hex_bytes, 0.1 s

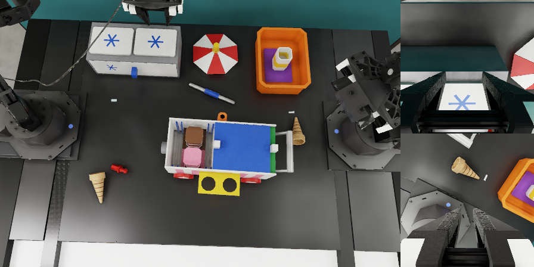R 315 559 211, -17 98 0, -47 -9 88, 17. L -114 681 511, 1 100 1, 100 -1 -5, 46. Camera 791, 1 97 26, 100 -1 0

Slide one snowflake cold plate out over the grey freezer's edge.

800800800800800800B5E8048057FF80080080031E
